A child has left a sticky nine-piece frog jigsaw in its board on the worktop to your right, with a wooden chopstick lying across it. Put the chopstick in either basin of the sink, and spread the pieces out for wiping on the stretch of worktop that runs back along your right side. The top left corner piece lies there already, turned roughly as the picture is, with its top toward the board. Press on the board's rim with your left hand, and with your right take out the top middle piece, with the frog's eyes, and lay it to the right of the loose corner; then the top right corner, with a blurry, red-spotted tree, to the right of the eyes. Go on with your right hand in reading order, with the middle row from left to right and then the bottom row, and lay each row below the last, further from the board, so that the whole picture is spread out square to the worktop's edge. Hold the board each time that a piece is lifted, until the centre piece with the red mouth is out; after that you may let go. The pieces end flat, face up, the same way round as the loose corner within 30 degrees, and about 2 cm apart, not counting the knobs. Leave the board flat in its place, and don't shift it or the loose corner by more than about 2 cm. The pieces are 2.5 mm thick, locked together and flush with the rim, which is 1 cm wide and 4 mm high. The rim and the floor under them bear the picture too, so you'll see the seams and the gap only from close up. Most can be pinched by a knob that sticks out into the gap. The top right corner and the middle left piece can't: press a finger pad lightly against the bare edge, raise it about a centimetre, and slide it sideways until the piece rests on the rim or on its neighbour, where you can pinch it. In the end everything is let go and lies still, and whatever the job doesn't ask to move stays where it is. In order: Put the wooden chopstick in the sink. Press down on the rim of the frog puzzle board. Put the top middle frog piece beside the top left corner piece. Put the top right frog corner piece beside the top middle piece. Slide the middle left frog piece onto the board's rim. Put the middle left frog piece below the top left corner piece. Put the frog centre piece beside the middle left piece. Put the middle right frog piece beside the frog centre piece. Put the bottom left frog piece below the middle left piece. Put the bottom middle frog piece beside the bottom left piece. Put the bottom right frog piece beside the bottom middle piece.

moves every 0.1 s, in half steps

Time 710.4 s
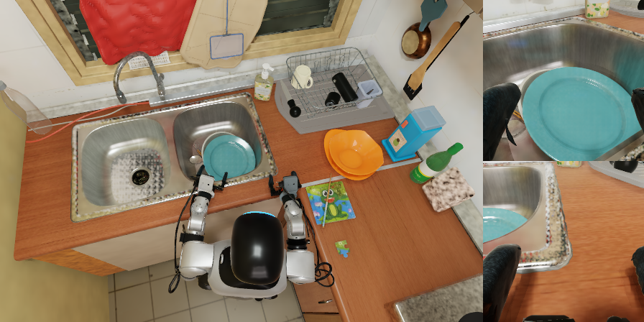C562 R545743372483520596599503517078e555742284 L482738374523506597597507476078e466738285

R525492487503506508460
R551482472504512517460
R571470463510518525465
R549470476508512519485
R551472475507512517495
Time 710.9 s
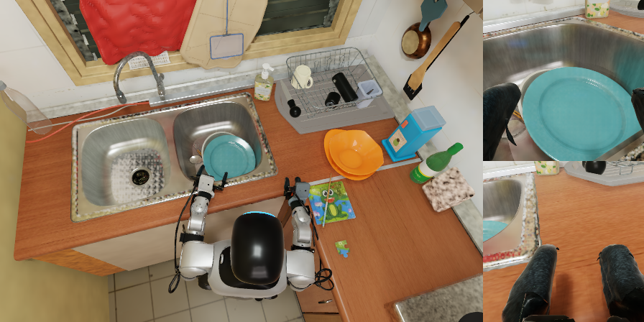C562 R554741366490516598599513508030e555742278 L482738374523506597597507476078e466738285

R557472470505514518500
R571474463506518523500
R573478461499518516500
R577484461490518510500
R555492471488514504500
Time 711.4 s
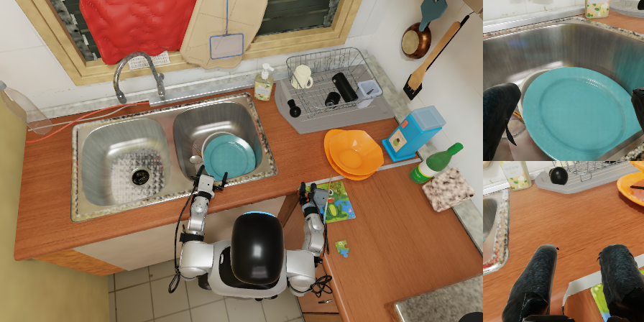C562 R567737359500516599597523496030e556741274 L482738374523506597597507476078e466738285

R554502472478514496500
R555506471469514487500
R566510466461516483500
R565514464460516484500
R547514472472512491500
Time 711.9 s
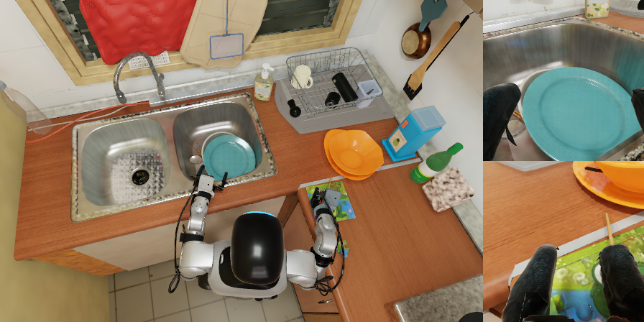C562 R581737353515538592597511480030e564739279 L482738374523506597597507476078e466738285

R539516475475510493500
R533516477478508493500e532486500
R533510482479508490500e536482499
R524510486484504494500
R515516487489504498500
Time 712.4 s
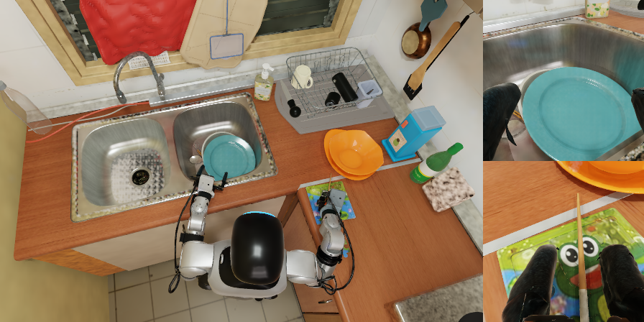C562 R587740349522549584597502474030e570737279 L482738374523506597597507476078e466738285

R514514488494504499500
R512516489494504499500
R511514492
R513514491496502498500e516488474
R513512491495502496500e518486473
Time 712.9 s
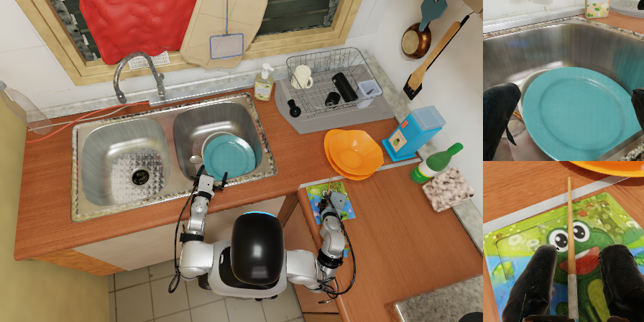C562 R589743347524552582596499472030e570736276 L482738374523506597597507476078e466738285

R508504497
hold
R504500499
R505500497
R505500497
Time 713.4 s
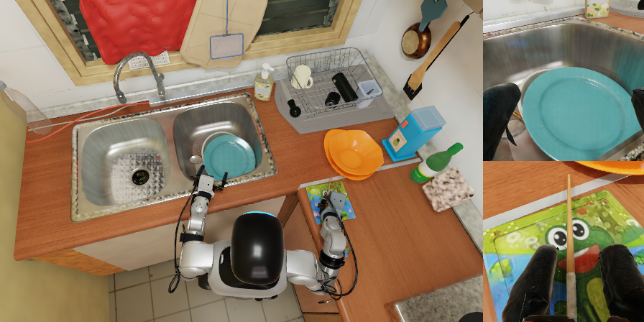C562 R589744347524553582596499473030e572735275 L482738374523506597597507476078e466738285

R505500497
R504498499
R504498499
hold
hold
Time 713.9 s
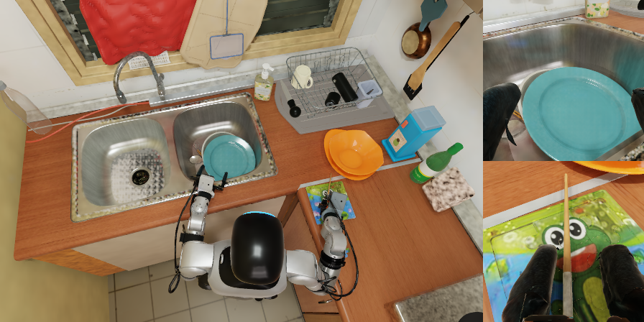C562 R589744346524553582596499472030e572735274 L482738374523506597597507476078e466738285

hold
hold
R496510505500500500493
R495522511500498500493
R495526511
R498526504
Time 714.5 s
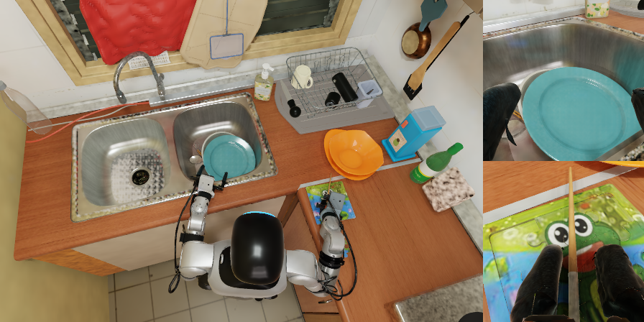C562 R589747348523553582596500473024e572735274 L482738374523506597597507476078e466738285

R499514503
R500508500
R498504501502502499476
R500502500500502500476
R500502500500502500489
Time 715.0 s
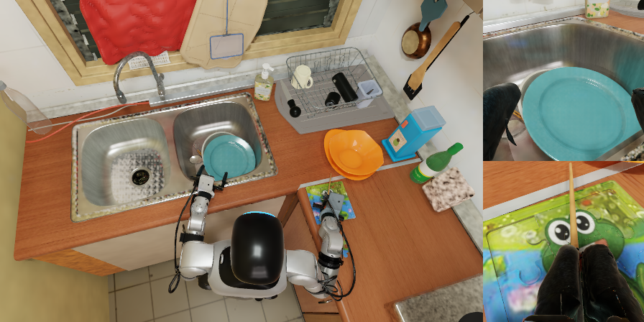C562 R589748348523552582596500473006e571735273 L482738374523506597597507476078e466738285

R499502498500500500495
R499502498500500500495
R499500498500500500495
R500496500
R500490500
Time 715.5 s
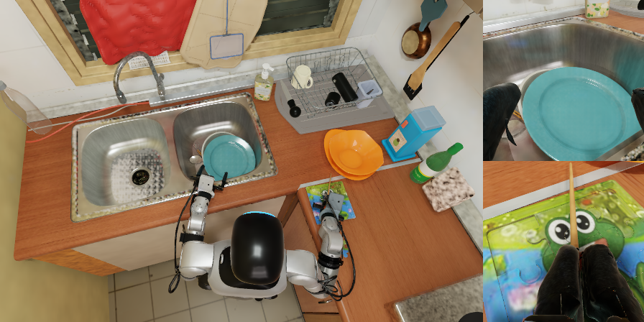C562 R589748348524553582596499473006e571735273 L482738374523506597597507476078e466738285

R492470503
R482450505
R483462504
R491488497e506498508
R498502497e507494493
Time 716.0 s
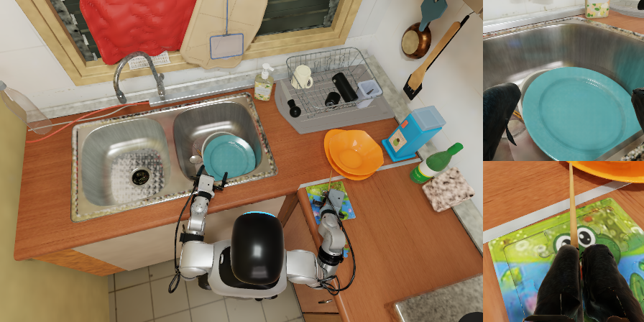C562 R587742348525552581596499472006e571736279 L482738374523506597597507476078e466738285

R497498502
R495498503
R497498502
hold
hold
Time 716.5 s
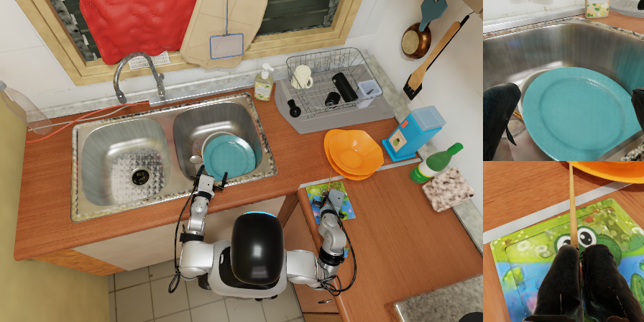C562 R587742348524552582596499473006e572735278 L482738374523506597597507476078e466738285

hold
hold
hold
R474496515501484497495 L509496499503514508460
R449492528498468494495 L516494499504528517460
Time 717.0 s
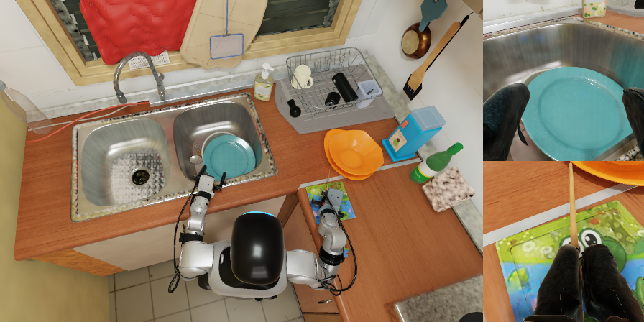C562 R585741350520552583597498478006e573734279 L483738374527507596595510472055e465737285

R430488539499456491495 L520490498506538523466
R426492541497454492495e538468523 L522490497508540521485
R425494540497452492495e537464525 L522490497506540520495
R425494540497452495495 L522490497506540520500
R421492540498452497495 L520488498506540520500
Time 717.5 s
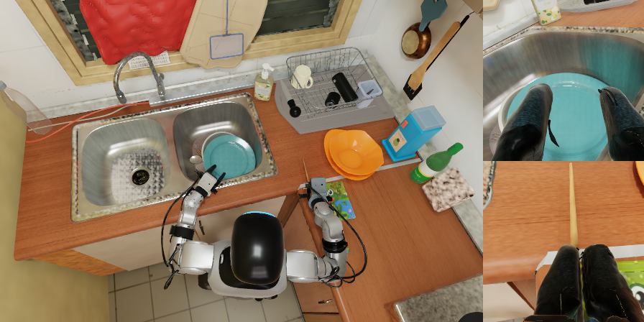C562 R569738359492553584599493514006e580728285 L488736373554510583579528445031e457734290

R430492539498456494495 L519488496506540520500
R432494535497456492495 L518490497505538521500
R431496534497456492495 L517490496505538521500
R431498526499456491495 L517490496506538520500
R430498519499456491495 L515488497506538520500
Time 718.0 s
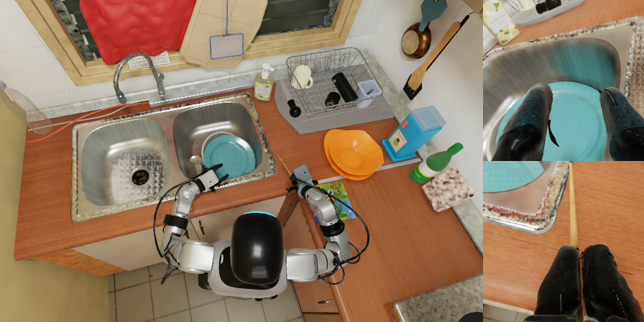C562 R552737366465555576587488548006e583721296 L494735371575518564553541426031e452729298

R431498514499454491495 L515488497506538520500
R432496511499454491495 L513488498508538521500
R431498509499456491495 L513488498508538521500
R431498509500456490495 L512490499506538523500
R431496509502456492495 L512490499506538523500
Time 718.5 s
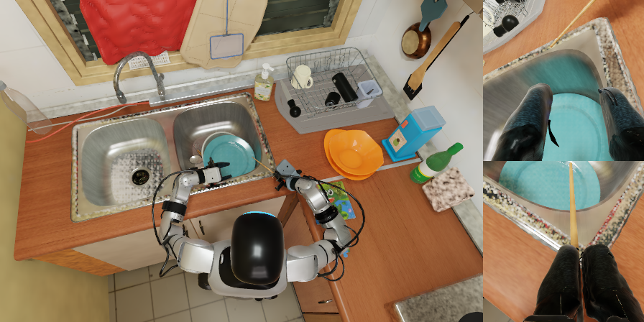C562 R536736368444559558563485576006e581715306 L499733370587529539520551417031e451724307

R429496510500454493495 L509490499506538523500
R434496510500458493495 L507492500506534520500
R444496510500464493495 L503492501505528518500
R455494509501472494495 L503492501505522514500
R472492509503482498495 L499492503503514508500
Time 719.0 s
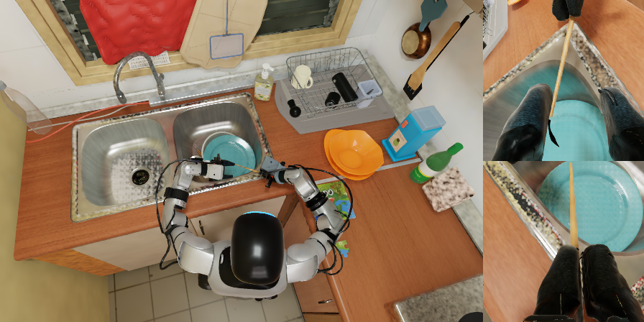C562 R523737369433563538538485591006e576711314 L501733368590541518491555417031e453718316

R478490510505486497495 L497492507502506503500
R478486510506486498495 L496492508
R474482511506486498495 L497488507
R478484510504488499495 L497488507
R479484512504490499495 L497488507
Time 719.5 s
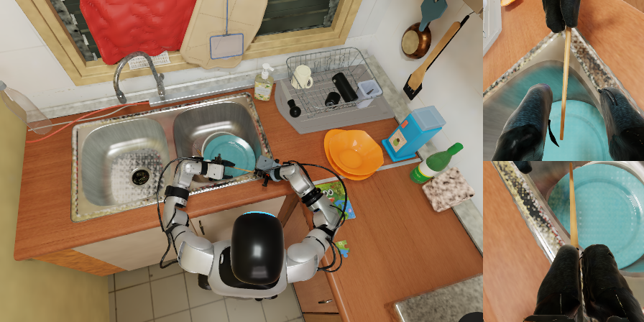C562 R519737369430565531528485595006e573710318 L501733368589542515489554417031e454717317

R481484511504490499495 L496488508
R481484511504490499495 L497490507
R482484510506490501495 L496494505
R488484511506494501495 L497498502e492492498
R492482510506498501495 Le492492498
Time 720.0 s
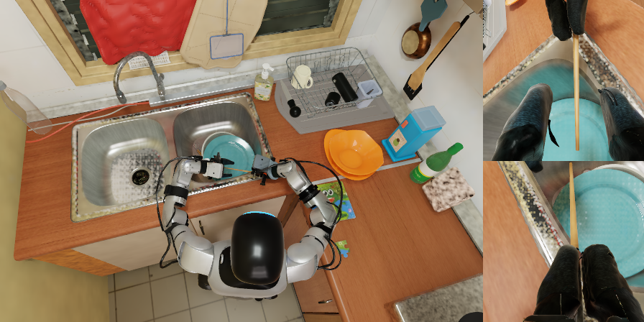C562 R516737369429565526522485596006e571709319 L500732369589542517490555417031e454717317

R494480509506500501495
R494480509506500501495 L505500497
R496482508506500501495
R494480509507500503495
R497486507
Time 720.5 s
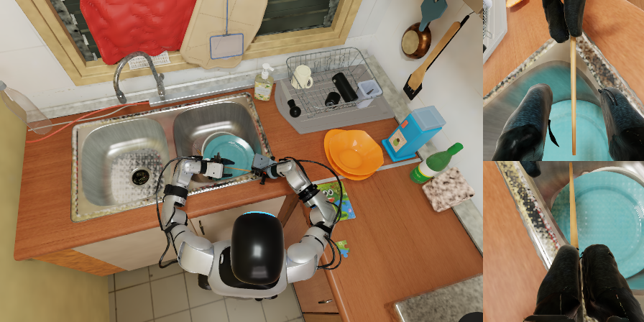C562 R516736370429565527522484596006e571709320 L501732369589541517490555417031e453716317

R499488506
R498492504
R498496501
hold
hold
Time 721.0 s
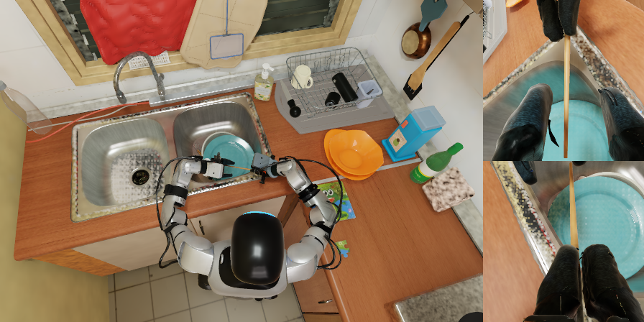C562 R515735371429564528522482596006e571709320 L501732369589541517490556417031e453716318

hold
hold
L509506506
L516510513
L517512515
L514514513
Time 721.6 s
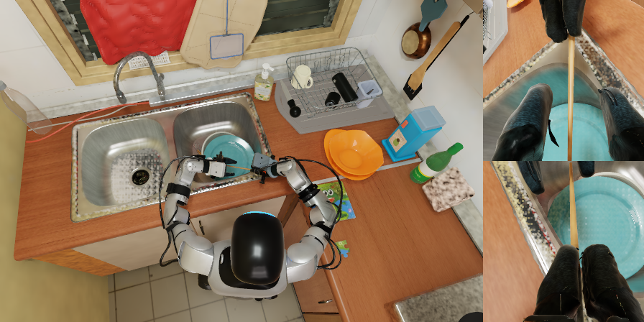C562 R515735371429564528523482596006e571709320 L503733371590541517491555417031e455716319

L511514512
L511514512
L507510507
L506512505
L507512507
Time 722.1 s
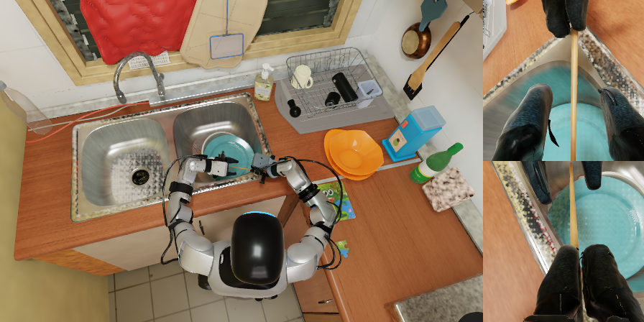C562 R515735371429564528523483596006e571709320 L505735372590541517491555417031e457716321

L506512508
L503508505
L501504502
L504502499501500502469
L504500499501500502469
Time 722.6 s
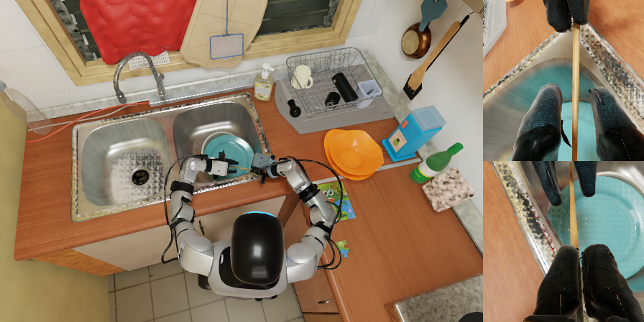C562 R516735371429564529523482596006e571709320 L505736373590541517491555417011e459716322

L504500499501502502483
hold
hold
hold
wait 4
R499500498500498500524
